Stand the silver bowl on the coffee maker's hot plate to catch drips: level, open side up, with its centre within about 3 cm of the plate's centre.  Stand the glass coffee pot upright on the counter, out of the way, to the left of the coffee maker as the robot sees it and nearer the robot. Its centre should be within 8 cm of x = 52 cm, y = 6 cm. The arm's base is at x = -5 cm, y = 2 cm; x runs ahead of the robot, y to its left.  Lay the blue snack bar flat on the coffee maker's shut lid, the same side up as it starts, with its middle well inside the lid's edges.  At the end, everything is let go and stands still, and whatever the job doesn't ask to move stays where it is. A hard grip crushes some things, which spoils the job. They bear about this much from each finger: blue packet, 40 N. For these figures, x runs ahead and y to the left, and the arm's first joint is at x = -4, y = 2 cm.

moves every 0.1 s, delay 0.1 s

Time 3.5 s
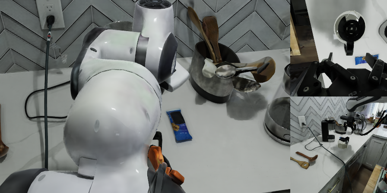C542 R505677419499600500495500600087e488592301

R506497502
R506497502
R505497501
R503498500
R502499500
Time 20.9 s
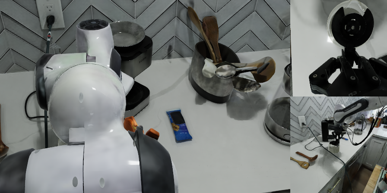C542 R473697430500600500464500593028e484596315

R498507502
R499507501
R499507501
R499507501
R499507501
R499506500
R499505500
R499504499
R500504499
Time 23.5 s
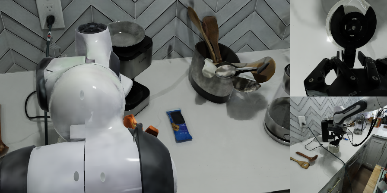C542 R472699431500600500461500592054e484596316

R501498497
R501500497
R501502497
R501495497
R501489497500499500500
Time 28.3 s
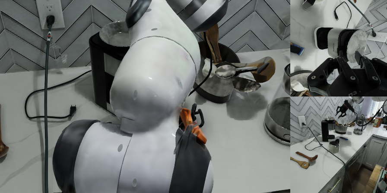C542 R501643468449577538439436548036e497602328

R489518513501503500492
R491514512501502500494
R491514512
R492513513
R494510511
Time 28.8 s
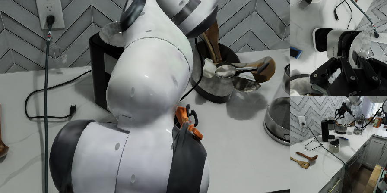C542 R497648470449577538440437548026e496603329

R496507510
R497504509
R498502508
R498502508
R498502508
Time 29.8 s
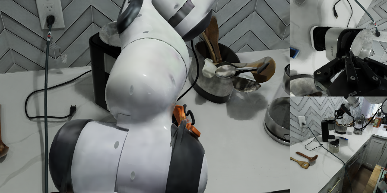C542 R496650472451577540440436548006e496603330

R500499499500500501494
R500499499500500500494
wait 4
R501494499
R501489498
R502484498
R502480498
R502483497
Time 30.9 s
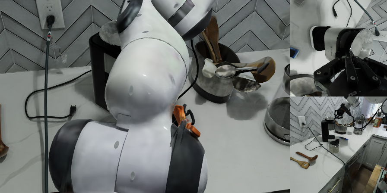C542 R496649473451577541440436548006e496603330

R502488496
R502492496
R502495496
R502495496
R503496497
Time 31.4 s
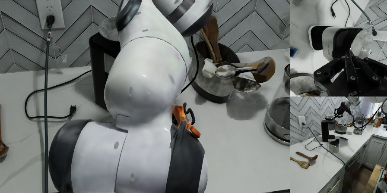C542 R496646473450576541441435548006e496603329

R503497498
R502499499
hold
hold
hold
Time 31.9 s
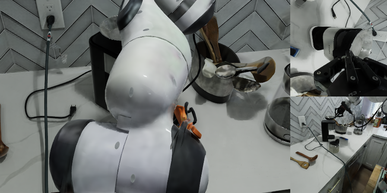C542 R497645472451577540440436548006e496603329

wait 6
R504501497
R509501493
R521500483
R531500474
R532499470
R533497465
R532496462
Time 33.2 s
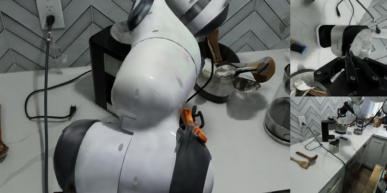C542 R506645468452578540440437550006e498602328

R532495460
R522496467
R521499468502498502494
R521504468502498502494
R526507466502498502494
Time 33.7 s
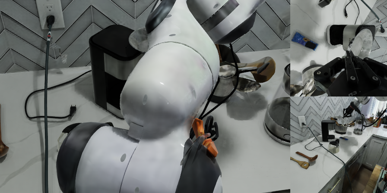C542 R520646456453579539440439551006e500599322

R520505471502499502494
R516514474503499502494
R511523478503499502494
R510533478503498502494
R507526484504499502494
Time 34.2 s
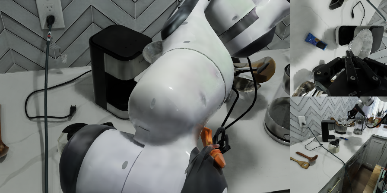C542 R529653448452580537439440552006e501598319

R504530490504500502494
R500533494505500501494
R498540496505500501494
R497532497505500501494
R496535499504500501494
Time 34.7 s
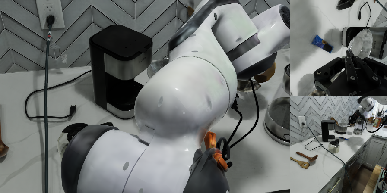C542 R531667445451579537440439552006e501598319

R495537502504500500494
R494543504504500500494
R495535505504500500494
R491536509504501500494
R487536512504501500494
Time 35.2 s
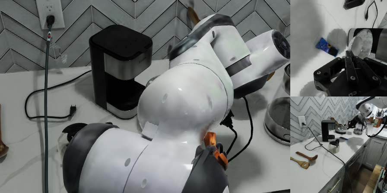C542 R530679445451579536440439552006e501599321

R484539515504501500494
R477537519504500500494
R473534524504500500494
R472528525503500500494
R469520528503501499494
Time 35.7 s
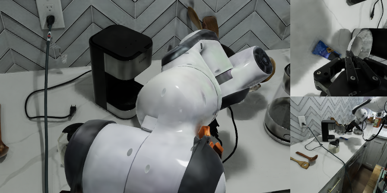C542 R523692450451579537440439551006e501602326

R467514531503501499494
R469507531503502500494
R470503532503502501494
R474501531503502501494
R478501529503502501494
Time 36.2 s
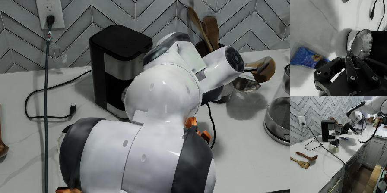C542 R509697459451579536438439550006e499605331

R482501526503503501494
R488500520502503501494
R491502517502503500494
R493503515502502500494
R493504514502502500494
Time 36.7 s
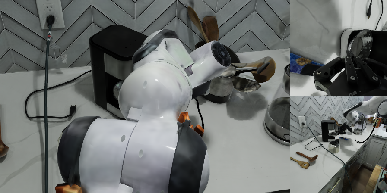C542 R504698465451579537439439550006e497606334

R493505513502502500494
R494505513502502500494
R496506511502502501494
R497508509502502501494
R499507508502503501494
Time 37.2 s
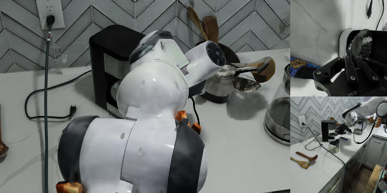C542 R502700467451579536438439550006e497608336

R499505508503503501494
R499503507503502500494
R499502506502502500494
R499502506
R500502505
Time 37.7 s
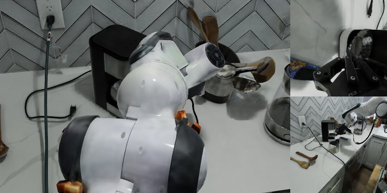C542 R502701467451579537439439550006e497608337

R499502505
R500502503
hold
hold
hold
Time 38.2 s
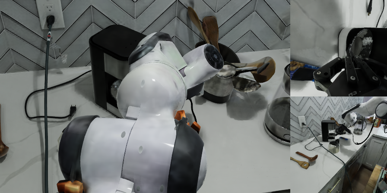C542 R501701469452578539440438551006e497608337

hold
R500501499501499500514
R500501499501499500513
R500501499500499500513
hold
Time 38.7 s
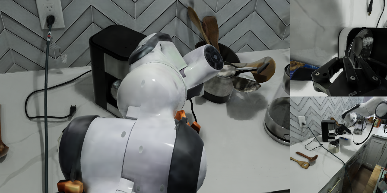C542 R502702469452578539440438550016e497609337

R500498499
R500497499
R500497499
R500497499
R500497499
R500497499
R500497499
R503493496
R506488493
R513478486500499499500
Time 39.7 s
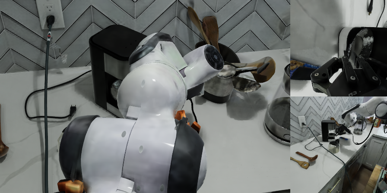C542 R502701469452578540440438550019e497608337

R519470480500498498500
R526470474502492491540
R530474468503487486540
R528485467503484482540
R524496468504483480540
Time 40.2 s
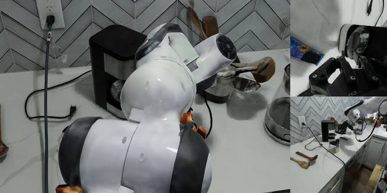C542 R512691464456581539429442541039e498605332

R521504470504482479540
R520509472504482479540
R521511475505482478531
R521511476506482478523
R521510477506482478514
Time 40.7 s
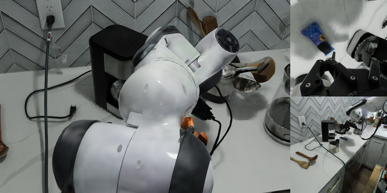C542 R519692457467587536412458521078e497602327

R520509477506482478505
R519508477506483478500
R517507478505484480500
R513506480505487483500
R511504483504489486500
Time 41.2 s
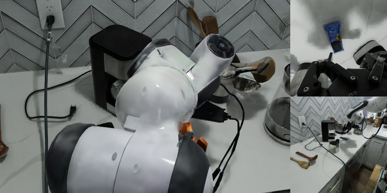C542 R527695452482591537402482497088e496599323

R509503485503490488500
R509503486503491489500
R509503487503492489500
R507502489502494491500
R505502489502495492500
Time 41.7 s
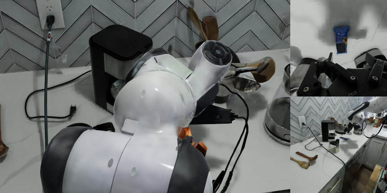C542 R530696449488591539401492487088e495598320

R505501490502495492500
R504500491502496494500
R502500492501498495500
R501499493501499496500
R501499494501499497500
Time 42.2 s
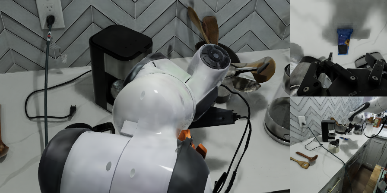C542 R531697448491591540402498483088e495598319

R501499494
R501500495
R500500495
R500500497
R500499498
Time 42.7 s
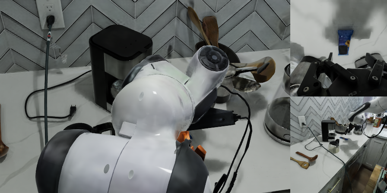C542 R531697447492591540402500482088e495597318

hold
hold
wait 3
R500506504
R499510506
R499523513
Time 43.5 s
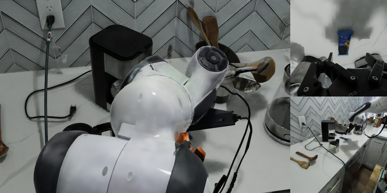C542 R531697446493591540402500482088e495597318

R499535520
R500533520
R499538525
R498540529
R498531527
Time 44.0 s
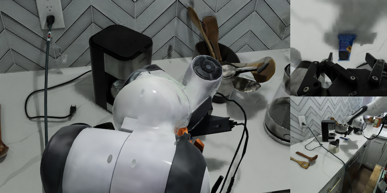C542 R531706448494592539402502482088e495599323

R498527526
R498523524
R498518521
R498516519
R498511517
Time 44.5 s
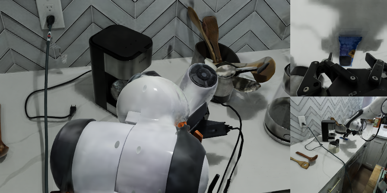C542 R530715452494592539402502481088e496603330

R499508515
R499505513
R499504512
R499503512501501502460
R499504511501501502460
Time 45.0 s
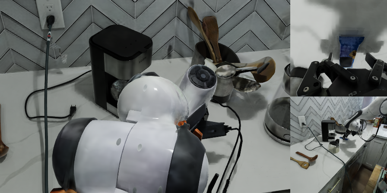C542 R530716454494592539402502481086e497605332

R499504510501500502460
R500504507500500501460
R501502504500500501460
R501500501500500500460
R501501498499500500460
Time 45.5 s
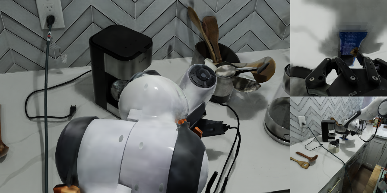C542 R530717457493591540402501482045e497606334

R500501497499500500460
R500501497499500500460
R500501497499500500460
R500501497
R500501497
R500501497
R500501497
R500497497
R500492497
R500481497
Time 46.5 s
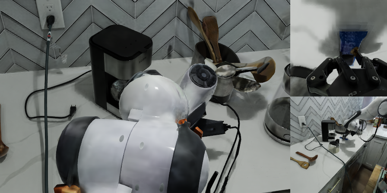C542 R530717457493591540402501482042e497606333

R500470497
R499466498
R499466498
R498473498
R498481498
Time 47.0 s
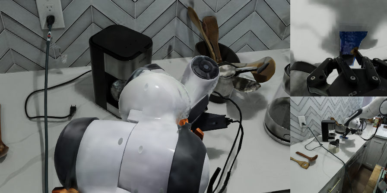C542 R530711457493592539402500481042e497605332

R498487498
R499490498
R499490498
R498491498
R498492499
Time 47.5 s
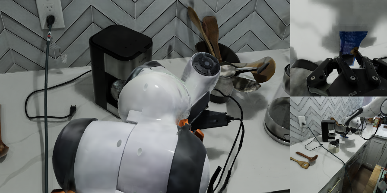C542 R531709457493592539402500482042e497604330

R497496499
R498499499
R499502498
R500503498
R501502498
